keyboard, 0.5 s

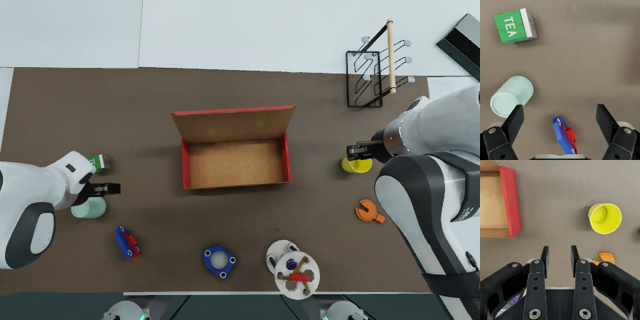R 321 612 102, -3 100 -1, 100 3 7, 30. L -383 717 11, 0 100 -1, 100 0 9, 88. Camera 882, 2 99 15, 100 -2 0

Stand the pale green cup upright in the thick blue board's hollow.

L> a60 f19 s27
